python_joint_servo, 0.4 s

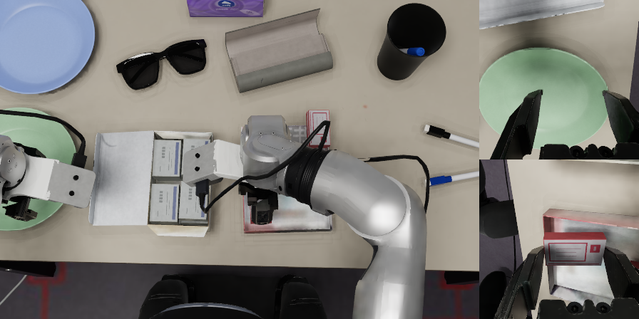R joints -99 -25 96 17 45 54 65, 245 -36 45, -27 -2 -96, 96 5 -27, 52. L joints -97 91 -102 -1 -14 5 -71, 247 272 79, -1 0 -100, -99 17 1, 57. Camera 94 -10 905, 24 1 -97, 3 -100 0
right.servo_j([-1.724, -0.442, 1.673, 0.292, 0.777, 0.946, 1.128])
right.gripper.move(0.052)
left.servo_j([-1.685, 1.585, -1.784, -0.018, -0.252, 0.091, -1.245])
left.gripper.move(0.057)

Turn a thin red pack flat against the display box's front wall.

right.servo_j([-1.697, -0.426, 1.670, 0.295, 0.774, 0.951, 1.092])
right.gripper.move(0.038)
